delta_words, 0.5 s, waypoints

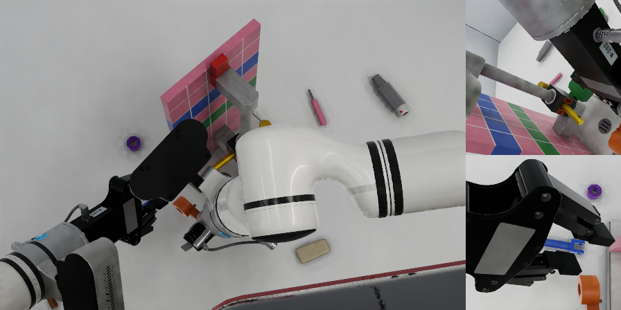R -35 732 185, -22 96 18, 64 0 77, 26. L -100 687 212, 54 56 62, 4 73 -69, 30. Camera 831, 0 93 36, 100 0 0

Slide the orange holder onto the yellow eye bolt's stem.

R left 1 up 5 away 12 cw 7 close 26 L right 1 down 29 near 1 tipaway 2 tipright 2 open 1
